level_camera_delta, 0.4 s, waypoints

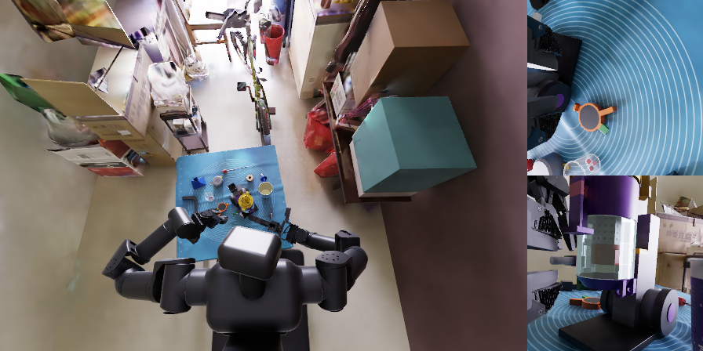R -82 1231 211, -93 2 37, 5 100 7, 22. L -238 1204 222, 24 92 31, -79 0 61, 30. Camera 1341, -1 94 35, 100 1 0

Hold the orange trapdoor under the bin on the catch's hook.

R500500500499500501502 L470540505492478504504
